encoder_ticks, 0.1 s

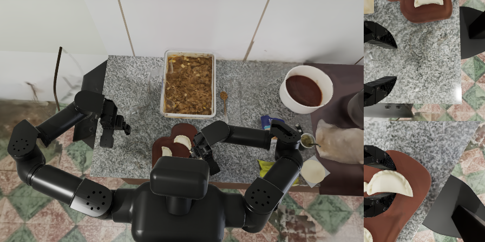R joints -69 -40 98 -113 42 -39 71, 270 -86 46, 1 1 -100, -49 87 0, 48. L joints -91 70 -103 -107 -27 -51 -65, 352 301 147, 0 1 -100, 2 100 1, 61. Camera -40 -5 1356, 36 1 -93, 4 -100 1
1269,1597,3166,763,2522,1602,2858,48,1013,2848,876,832,1742,1469,1310,61

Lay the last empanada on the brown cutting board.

1277,1603,3171,767,2532,1601,2851,46,1013,2848,876,832,1742,1469,1310,62
